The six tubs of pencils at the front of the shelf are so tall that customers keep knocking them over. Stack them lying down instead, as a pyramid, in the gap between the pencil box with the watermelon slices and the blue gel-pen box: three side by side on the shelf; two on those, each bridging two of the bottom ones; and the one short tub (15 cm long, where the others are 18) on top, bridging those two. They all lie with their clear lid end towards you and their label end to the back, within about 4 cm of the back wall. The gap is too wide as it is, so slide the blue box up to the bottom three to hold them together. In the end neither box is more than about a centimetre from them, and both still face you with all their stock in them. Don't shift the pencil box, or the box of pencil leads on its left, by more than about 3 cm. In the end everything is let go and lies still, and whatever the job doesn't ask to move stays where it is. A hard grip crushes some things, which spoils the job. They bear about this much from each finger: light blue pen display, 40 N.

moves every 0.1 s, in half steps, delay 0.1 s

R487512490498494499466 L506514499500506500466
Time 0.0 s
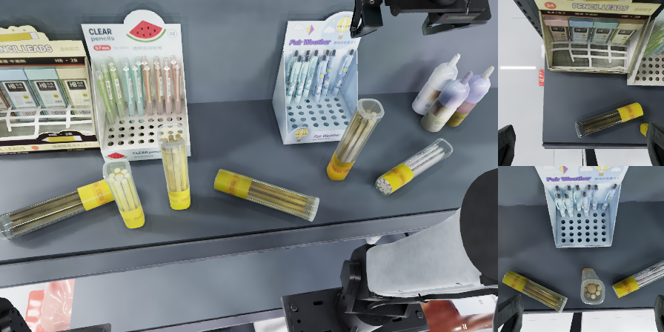C555 R551567355493590543599499517098 L415567331491589544597499522098

R477524481497486498466 L512528496500514500466
R459540467498476496483 L521546492499524502482
R452542461501470494500 L528548489503534502500
R452536461504470493500 L529540492505536503500
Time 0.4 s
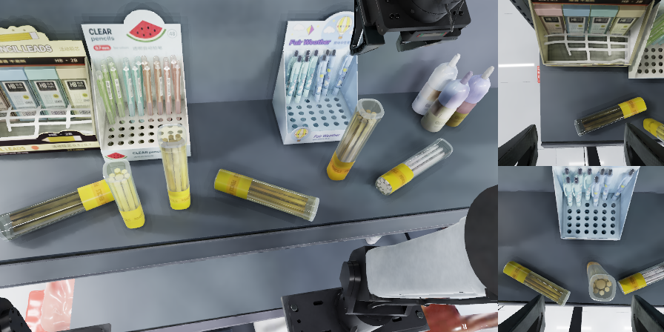C555 R547573351491592538597500524065 L416574329494591541598499517065

R454536464507470493500 L532540494508538503500
R453540469504468493500 L533544497508540503500
R457544471504468493500 L531546496508540503500
R457546471504468493500 L534548495508544503500
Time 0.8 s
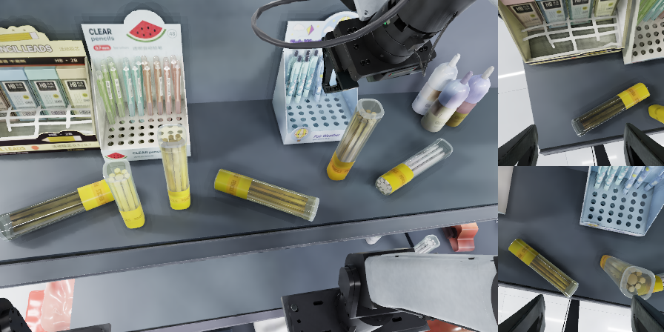C555 R539581344487593535591497541065 L420583327500591541600499501064

R458552469504466493500 L535548496510546504500
R465544473503470495500 L533542497508542503500
R470550477503466495500 L533544497509544501500
R470556479505464496500 L534548498509548501500
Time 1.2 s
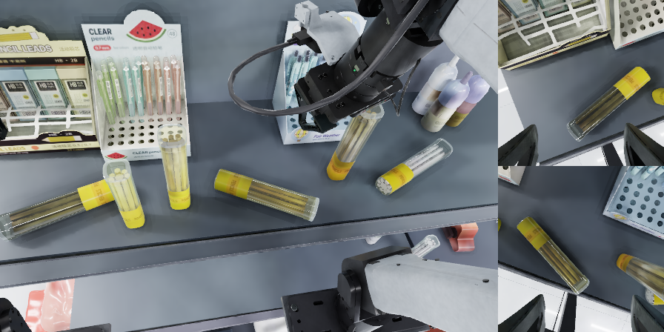C555 R532591337484594530583496556065 L424593324507591540598500482064

R476548482505468496500 L533540497509542501500
R478550482504464498500 L534540495509546501500
R480554487503460499500 L535542496511550502500
R483542489502466501500 L531530496509540501500
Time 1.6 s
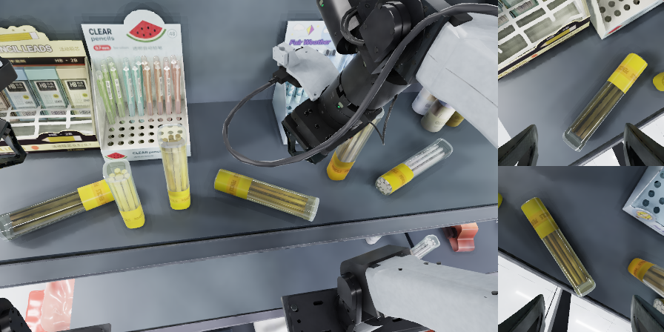C555 R530601333483595526573494569065 L428602323515591538593500464064

R482544487501462503500 L532532494507544500500
R481546488502456504500 L533534497509548501500
R483560485498452503500 L536544492507556500500
R486560484498448503500 L538550488504560498500
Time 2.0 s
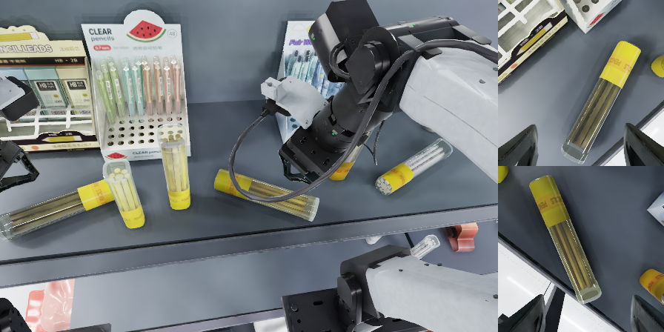C555 R529610330481596520559495581065 L431608321520591537584503446064

R489552495499450506500 L536544492504562498500
R491548499497452508500 L535542493506562499500
R490530501497464508500 L529526495507546497500
R490524501499470509500 L528524496505542496500
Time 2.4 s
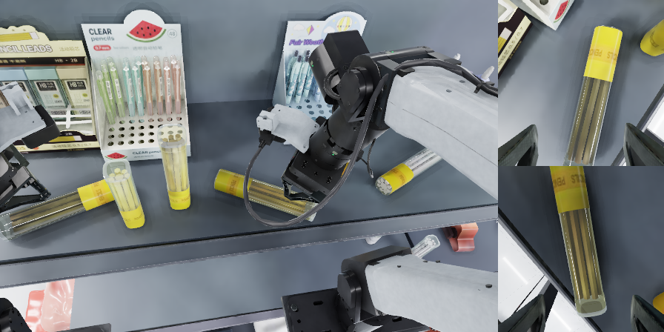C555 R529620329477597512541498591065 L433616320528591530567504426064

R488522500499474509500 L525522497503536495500
R492524497497478508500 L526524495501532494500
R492522495496484507500 L526524492500524493500
R492516495499490506500 L523520493500516493500
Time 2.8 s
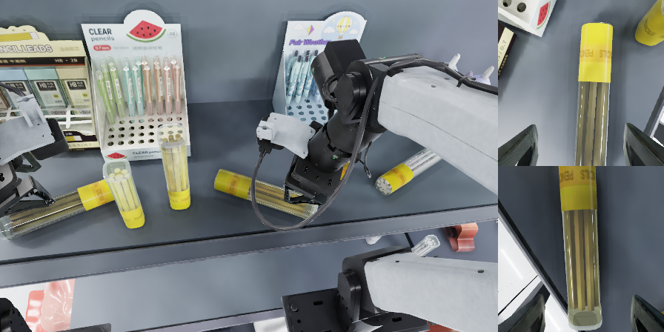C555 R529623330474596509531499595065 L434620320531591528555507417064

R490514494499494506500 L522518495500510493500
R491514492497496505500 L522518495498508492500
R491514492497496505500 L521518497498506492500
R491512492497496505500 L519516495498504492500
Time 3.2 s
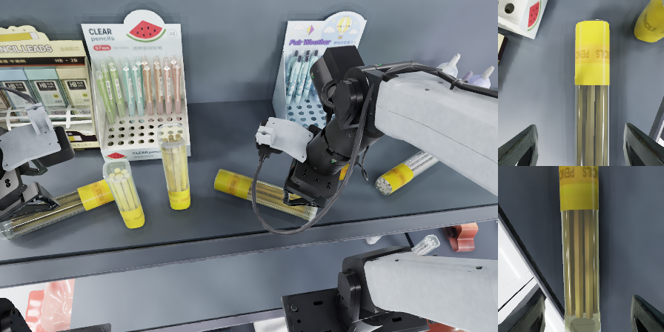C555 R528625330474596510529498596065 L435623321531591527552507415064

R493508493497498505500 L519510493498504492500
R493504493495498504500 L519504493498504492500
R492502490495498504500 L519502493496504491500
R493502489495498504500 L518502490496504491500
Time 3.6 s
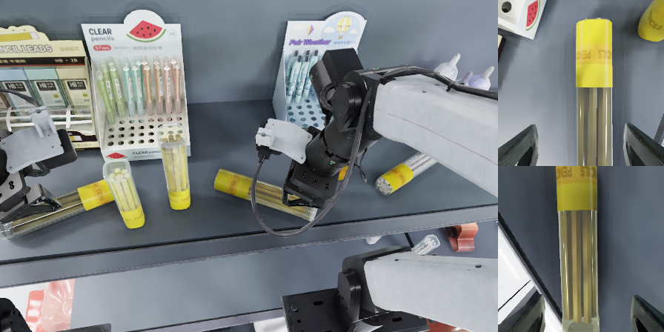C555 R528627331473596510529498596065 L435624321531591528551508415064

R493502489495498504500 L519502488496504491500
R495502490495498504500 L516502489496502491500
R496502491 L514502490497502493500
R497502493 L508500491
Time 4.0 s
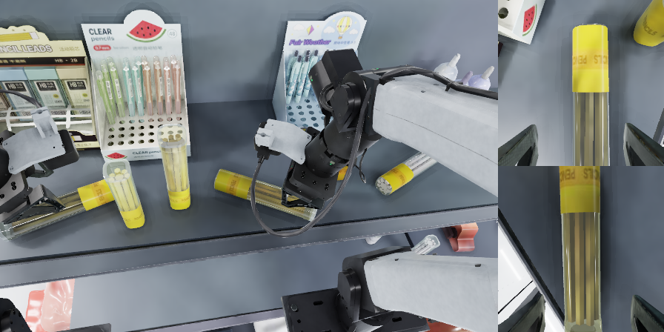C555 R528627330472596509529499596065 L436624321534590527551507414064

R500502493 L504500493
R500502496 L503500495
R500502496
hold
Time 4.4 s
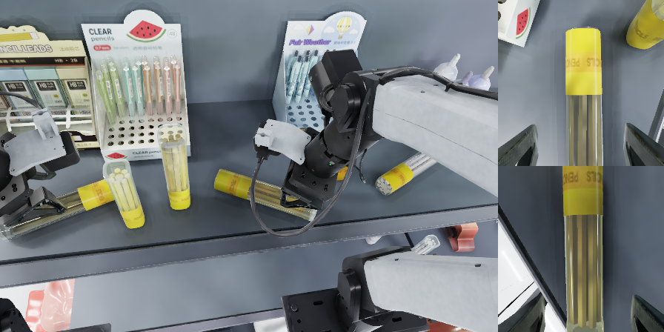C555 R527627330471595509529500596065 L437624320536590526551505414064

hold
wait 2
R497514501
R493528503
R491544504
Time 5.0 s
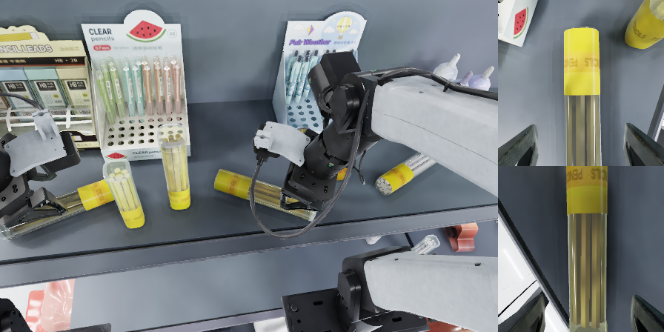C555 R527628329472596507528502596065 L437624320536590526551505414064

R489548514
R489540521509504501500
R490530527511504502500
R492518528512504503500
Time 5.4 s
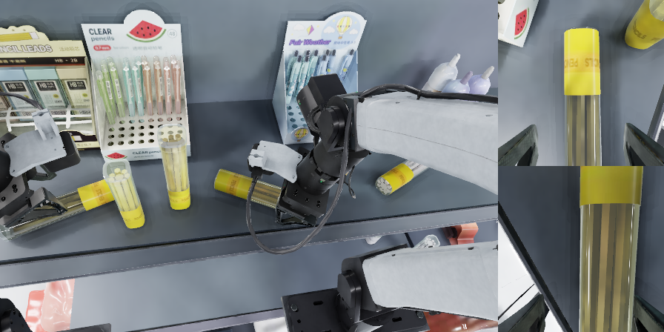C555 R526636326472596503526505596065 L437624320536590526551505414064

R493514526511506502500
R495508523509506501500
R496502518509504501500
R498498518507504500500
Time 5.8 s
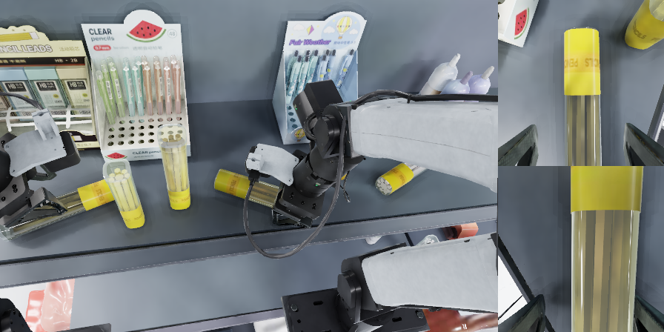C555 R525639328471596505526503596065 L437624320536590526551505414064

R499498516507504500500
R500498514504504500500
R500498514504504500500
R501498510
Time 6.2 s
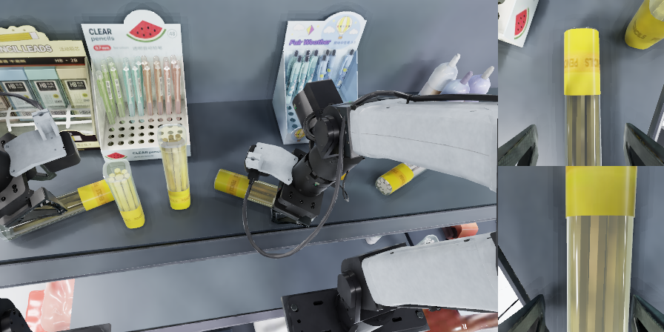C555 R525639328471596506527502596065 L437624320536590526551505414064

R502498508
R503498507503502499460
R502498504501502498460
R501498503501502498460
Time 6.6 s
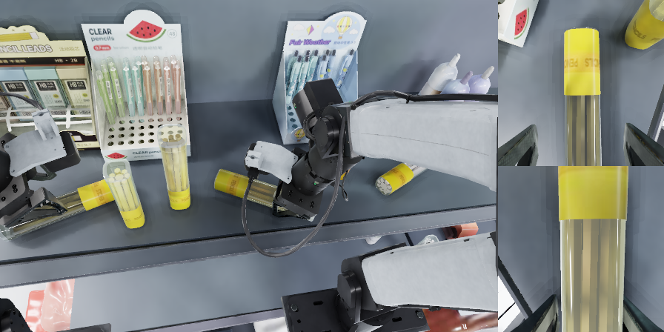C555 R525639329471595507527501596041 L437624320536590526551505414064

R501498503501500498465
R502498501501502498465
R501498503501500498465
R502474501
R503450502
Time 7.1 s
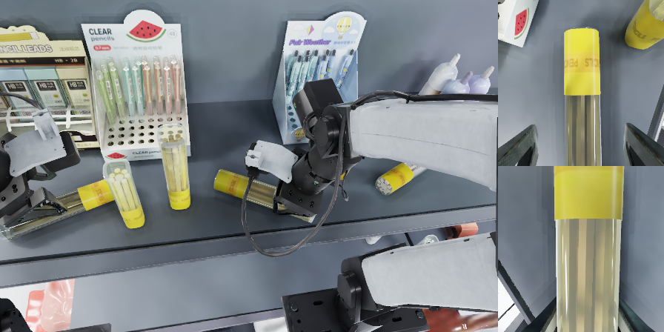C555 R525639329471595508528501596037 L437624320536590526551505414064

R497434508500510500490
R491428511501518503490
R481442516496532502490
R473454521492540502490
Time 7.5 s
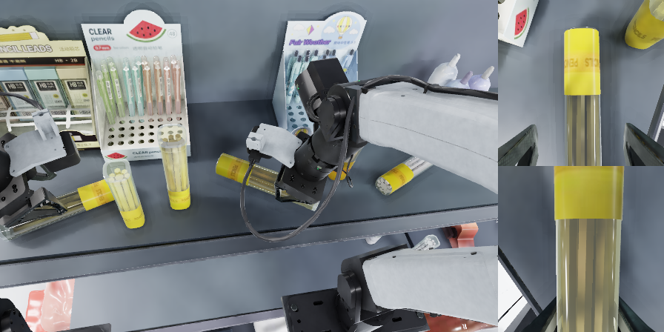C555 R525630332473596511534499594037 L437624320536590526551505414064

R464472534490548501490
R460486546492554502490
R456498553493556500490
R450500561498558503490
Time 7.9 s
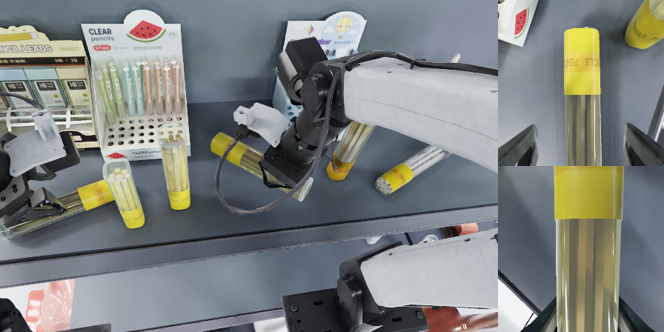C555 R520627336478597511553502585037 L437624320536590526551505414064

R445494570502558504490
R443490573506560506490
R442488570506560506490
R443488566507560504490
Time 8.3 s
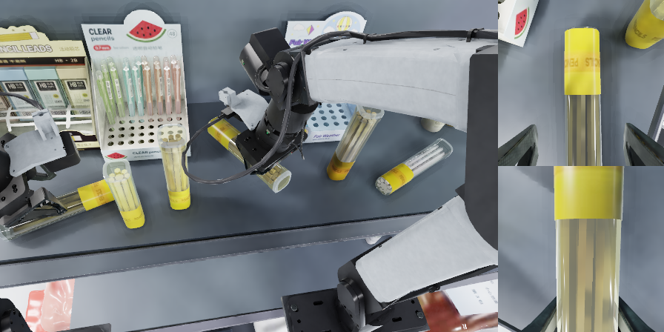C555 R513629344484598514574503568037 L437624320535590526551505414064

R443492558507558504490
R443492554507558504490
R442496549508558505490
R441498546510556506490
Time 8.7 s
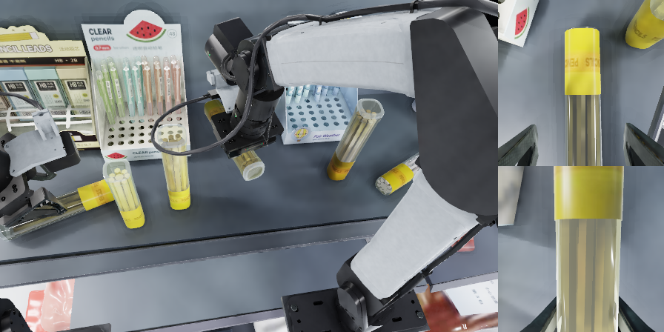C555 R504629351489598518589502545037 L437624320535590526551505414064

R455496535508542505490
R461502532511532505490
R465504530512524503490
R464508527512520503490
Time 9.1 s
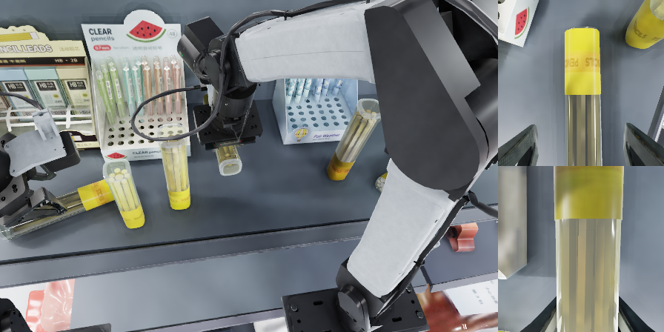C555 R498631354493597522596501527037 L437624320535590526551505414064

R464506527512514503490
R473504525511510505490
R481504523511506505490
R485506521510504504490
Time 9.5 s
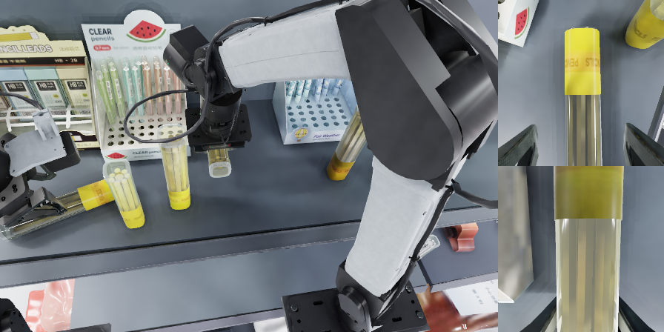C555 R495633355494597524598501520037 L437624320535590526551505414064

R487512518508502503490
R490518513
R492518509
R495512508
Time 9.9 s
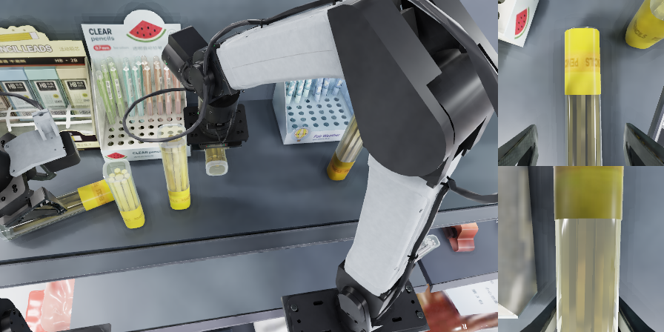C555 R494634356493596526598502518037 L437624320535590526551505414064

R496510507
R497508505
R497508505
R498508503
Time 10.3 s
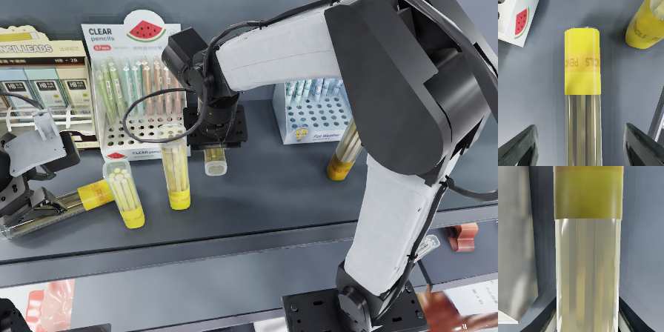C555 R494635357493596527598502518037 L437624320535590526551505414064

R498508503
R499508502
R499504502
hold
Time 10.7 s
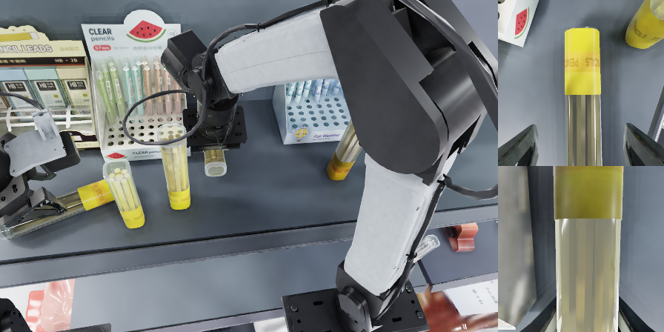C555 R494636357493596528598501518037 L437624320535590526551505414064

hold
hold
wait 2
R498506499499496497490 L502514501
R497514498499494497490 L506528501
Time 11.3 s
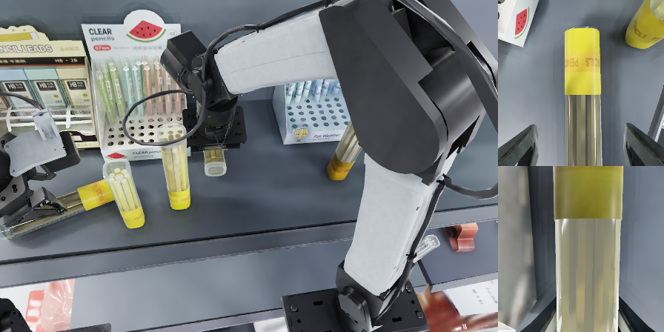C555 R493636357494596528598501519037 L437624320535590526550505414064

R497512501499494497490 L510544504
R497508501 L509552508
R499502502501498498514 L504548512
R499500502500498500509 L500540514
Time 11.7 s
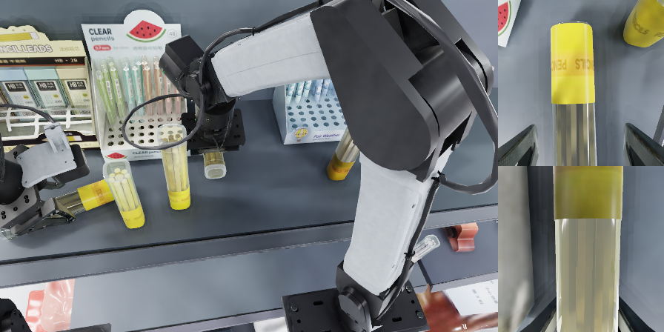C555 R493638357494596528598500520037 L439631319536590525549505413064

R500500500500498500508 L499528516
L499524513
R502476497 L499516509
R503452495 L499512506
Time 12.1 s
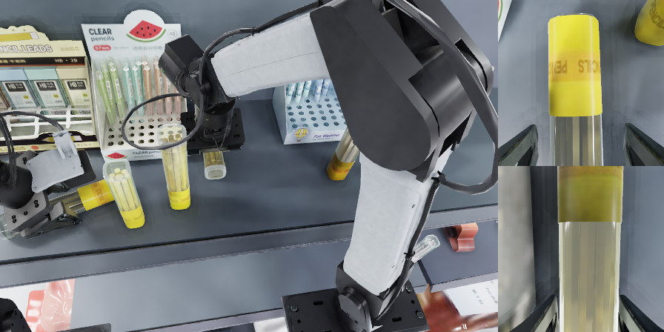C555 R493637357494596528598500521046 L440635320535590527549506413064

R505430492497504501500 L498508503
R503408492498508503500 L500508500
R511406493494520510500 L501508498
R522416488489532514500 L501508498
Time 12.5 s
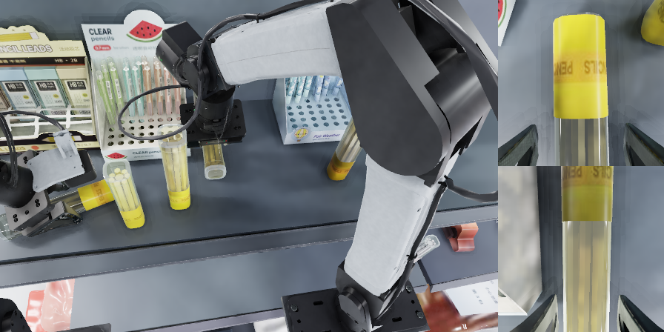C555 R493631357495596527598500520046 L439635321535589528550507414064

R538426481482542517500 L501508498
R547428477478548520500 L501504498
R554424474480550521500 L500502500497500501460
R555418473479550522500 L500500500498500499460
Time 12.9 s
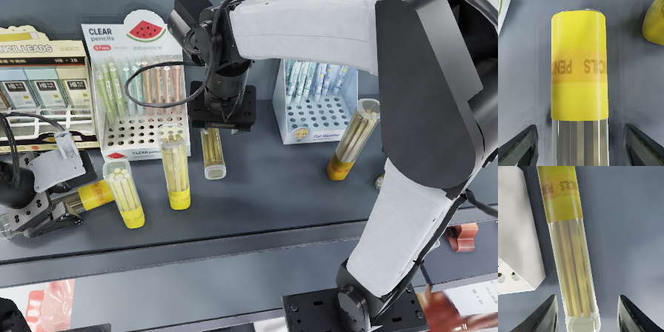C555 R498621356493597523600506502046 L440636321535590526550505414055

R559418469481550523519 L500500500498500499460
R562420468481550523519 L500500500500500500465
R565422463481550523509 L500500500500500500465
R564424462481550523500 L500500500500500500465
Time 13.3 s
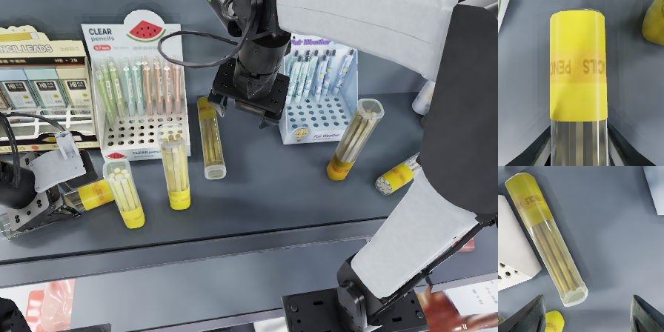C555 R508611355489598518596515476064 L440636321535590526550505414036

R564426462482548522500 L500472500
R565428460482548522500 L500446500
R562432461482546522500 L510422514497498498490
R558436460485544521500 L521408527497496498490
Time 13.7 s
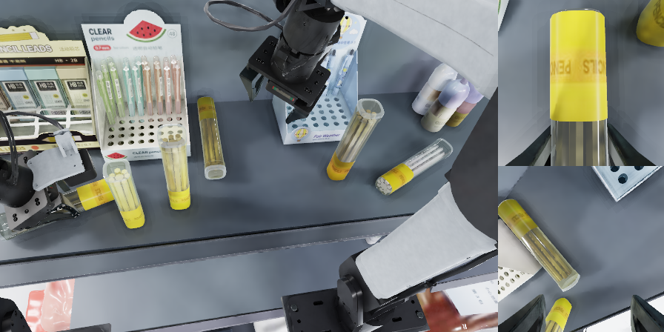C555 R519602352485598515585521452064 L440633321536590524551503414036

R541448464487532518500 L525424525495494497490
R533456466488528516500 L535436524490492496490
R531458470489526517500 L542446526488490497490
R534458472491528515500 L550442541489488495490
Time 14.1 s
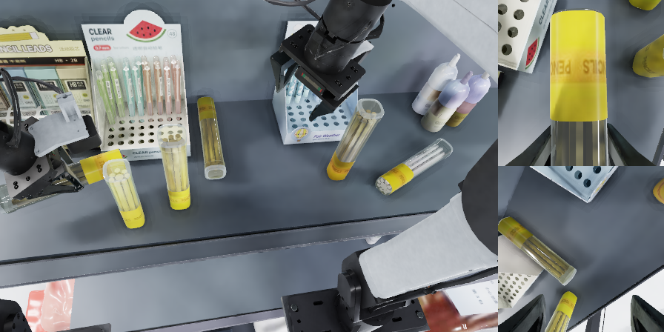C555 R527596350482597513574522437064 L444622327536590523551502414036

R526460474494522513500 L536454534492488497490
R525460475494522513500 L537458535492486497490
R526460476493524515500 L543460536494486499490
R535460477492528516500 L558454548494488499490
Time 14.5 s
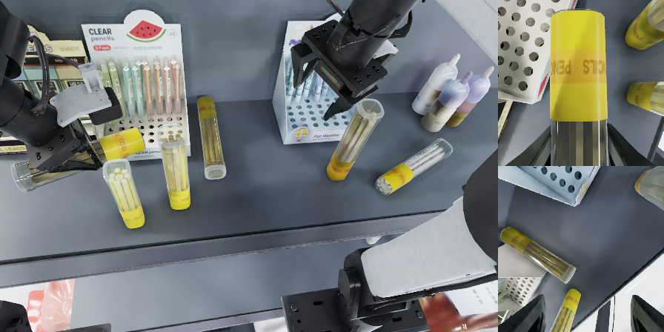C555 R533593348479597512565523428064 L452616333536591520553497415036

R525464478496522514500 L543460541497488498490
R522466476496522514500 L543462541498486499490
R522466476495522516500 L548464539497484501490
R528464477494526517500 L562460548497486501490
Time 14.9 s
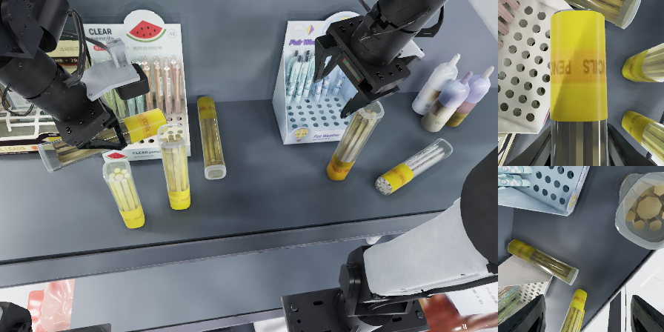C555 R539590348477596513554524420064 L460611339536592518556494417036

R523468481496522514500 L548464539500488500490
R519474481495520516500 L545468542501484498490
R522476480495522516500 L549468542500482500490
R526476481496524518500 L563464553500484500490
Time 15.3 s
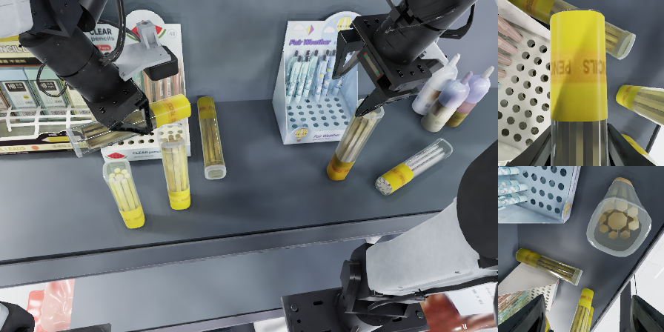C555 R544589347474596514543524413064 L469608345535592517560492420036

R519478484497520517500 L553468544503486499490
R516480486497518517500 L550476545503482499490
R517482487496518518500 L551482546502478501490
R523484489495522520500 L566482557502476501490
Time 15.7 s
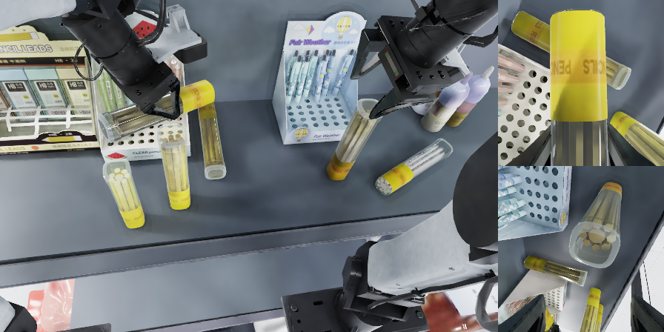C555 R550588346471594515531524408064 L479605351533593517564491424036

R518486490497516517500 L553482547504480500490
R515490491496516518500 L549492547504474500490
R520492491496516521500 L548498551504466500490
R524494491495520523500 L559502560506462501490
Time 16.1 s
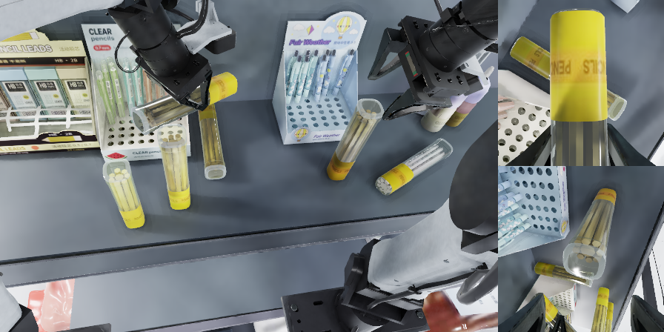C555 R556588346467593517519524405064 L489606357530593518571491430036

R532500494494522529500 L565514559509454501490
R531502496493524534500 L561520557511446502490
R528506496491524537500 L550522545513440501490
R521510497492522540500 L541520540516438501490
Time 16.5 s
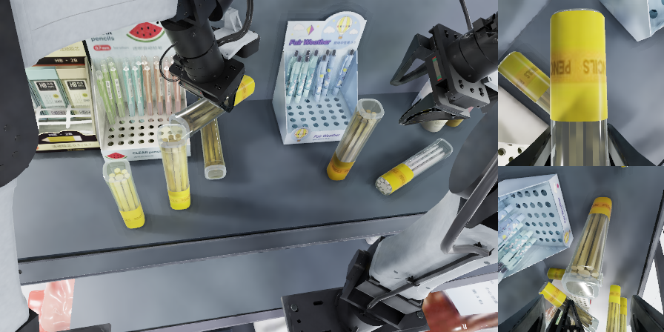C555 R564590346460590519503522402064 L500613361523595521583492445036

R509514496491520541500 L530518531519436500490
R499518497491518544500 L520524524518434502490
R486526496489516545500 L510536525517434503490
R474530496488514546500 L504540528517434503490
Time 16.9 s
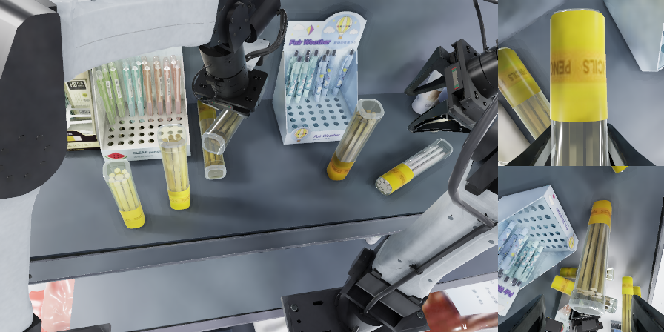C555 R570595347449584520488516402064 L506618362514595530595496469036

R467526496489512545500 L496542537521434504490
R465522499491512541500 L491540541523434505490
R468512502492512535500 L488536542524442503490
R473502502494510529500 L486530538524452503490
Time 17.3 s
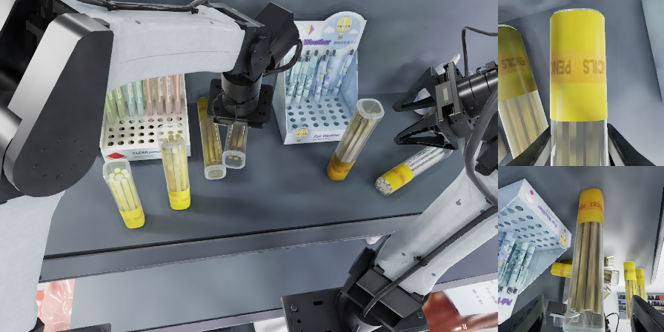C555 R567602347436575517482506402064 L507627364500594535600501497036

R477496502495510523500 L488518535522460502490
R479492499497508520500 L489506529520472503490
R480490497496508518500 L492506524515482502490
R482490496496508518500 L495506520513490501490
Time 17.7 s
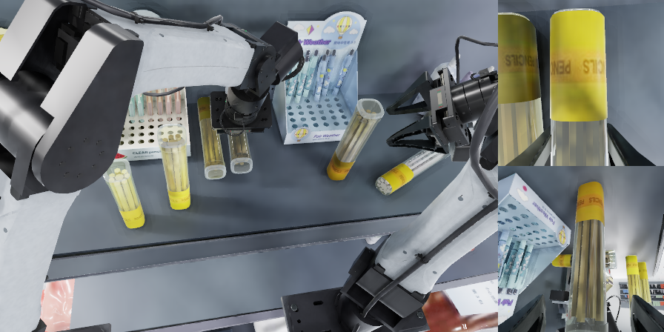C555 R565604347432572517480505402064 L506632367493592539599502515036

R482490496494508517500 L496508518512494503490
R482490496494508517500 L495512516510496504490
R483490497494508517500 L495514516510496504490
R483490497494508517500 L495512516510496504490
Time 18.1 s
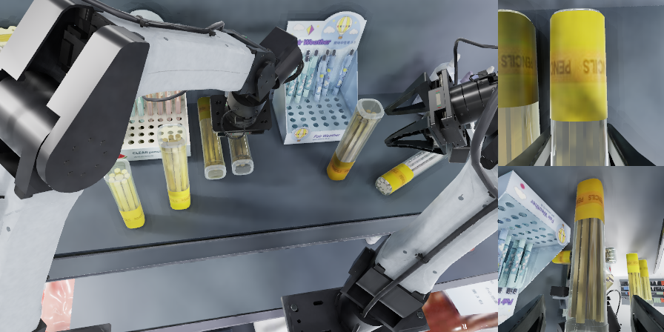C555 R565604347431570517480504402064 L506634367492591540599501517036

R484490495495506516500 L496508514510496504490
R484490495493506515500 L496500514510496504490
R484488495494506513500 L496496514510498504490
R485490493494506513500 L494494513510498504490
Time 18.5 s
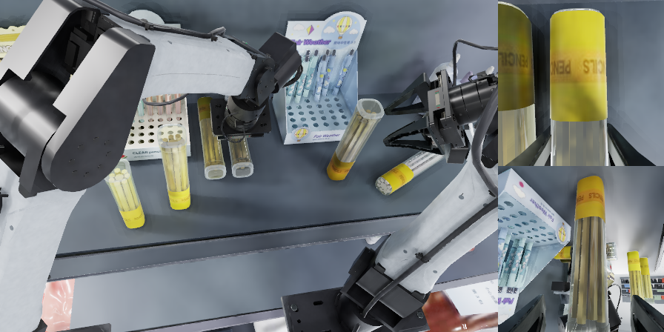C555 R564604348430569518479504402064 L506636367492591540598501517036

R488490493494504510500 L494496513510498504490
R493492493496504507500 L494494513510498504490
R496494495 L497492512508498503490
L499492509506498501490
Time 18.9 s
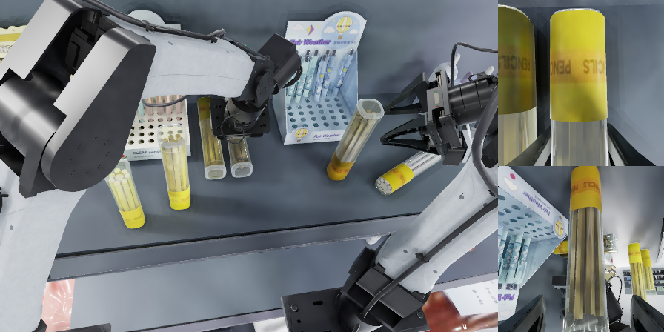C555 R563603347427566518476501403064 L505636368491590542598501518036

L499494506
L501496503
hold
hold
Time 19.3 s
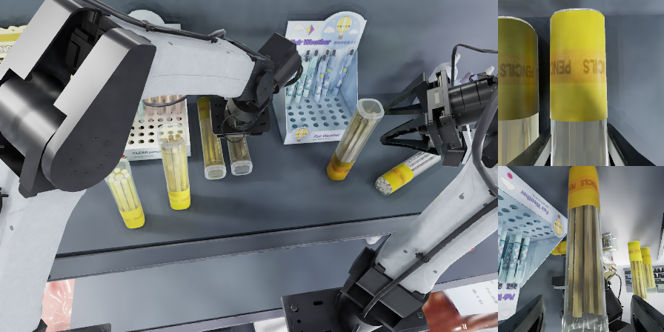C555 R562603347427566518476500403064 L505636369490589544598502519036

hold
R492506502500506500500 L502504501503500499490
R482514503500512500500 L503510502504500500490
R468526510503514499500 L502510501
R459534524507514497500 L500508500
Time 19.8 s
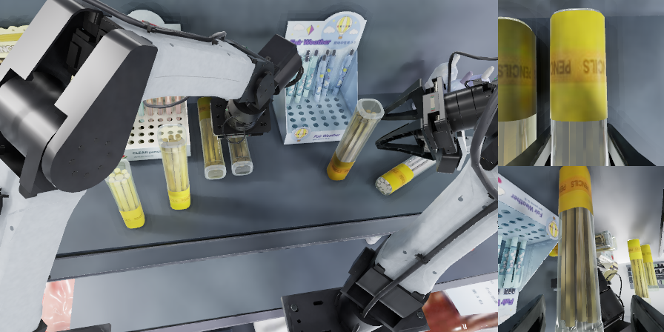C555 R560605345426565518472496404064 L505636369490589545598502518036

R463534533510508495500 L499506502502500501514
R475530536510506495500 L497506501500500500510
R490522536511506493500 L497506498500500500509
R493516531511504493500 L496508495
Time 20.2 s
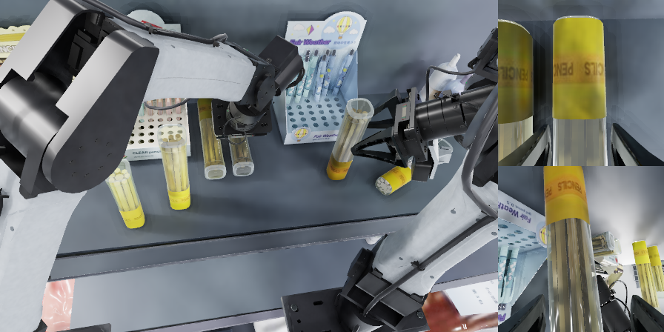C555 R553611346426565520469494405064 L506636370491588547598501518046

R496508526510502495500 L497482493
R499500521510502495500 L501454491
R503498518510500495500 L501430484497496498500
R503498514509500496500 L503406480497494493500
